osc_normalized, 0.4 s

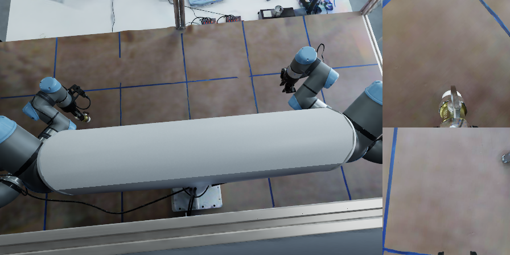R 416 -500 193, 0 0 -100, -99 -12 0, 34. L 394 589 120, -12 -4 -99, -70 -71 11, 41. Camera -161 26 1499, 30 -2 -95, -10 -99 -1

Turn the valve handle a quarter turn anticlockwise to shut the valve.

[0.000, 0.000, 0.000, 0.000, 0.000, 0.000, 0.23, 0.079, -0.736, 0.008, -0.149, -0.170, -0.270, 0.97]
